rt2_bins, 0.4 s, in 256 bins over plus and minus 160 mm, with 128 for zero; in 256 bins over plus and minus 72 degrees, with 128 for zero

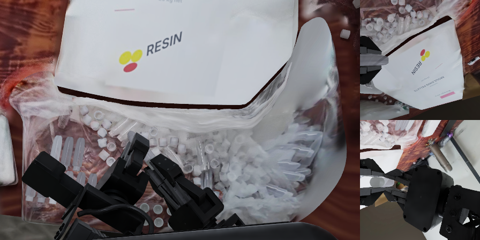R 261 35 194, 82 58 -1, 32 -43 84, 19. L 298 68 201, 75 -23 -62, 41 -58 70, 19. Camera 151 6 915, 26 -2 -97, -7 -100 0

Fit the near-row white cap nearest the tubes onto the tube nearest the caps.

0 127 128 128 182 163 137 241 129 129 128 128 128 129 243
